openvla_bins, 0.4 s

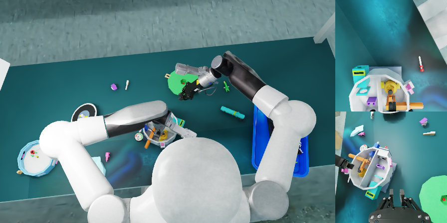R 65 -72 1183, -63 42 65, 1 -83 55, 16. L -28 92 1152, 3 34 94, -44 85 -29, 0. Camera 1260, -1 -36 -93

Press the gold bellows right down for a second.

128 128 128 128 128 128 57 133 132 138 126 127 128 0
